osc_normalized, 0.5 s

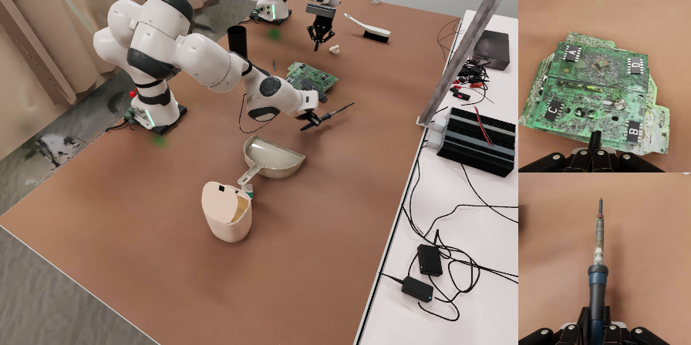R 595 -259 42, 33 60 -73, 88 -47 1, 19. L 435 73 144, -1 -37 -93, -100 1 1, 0. Camera 850 -1140 859, -32 52 -79, 87 50 -2

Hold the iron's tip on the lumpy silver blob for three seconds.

[-0.423, 0.178, 0.371, -0.262, 0.123, 0.040, 0.99, -0.004, -0.076, -0.295, -0.042, 0.004, -0.162, 1.00]
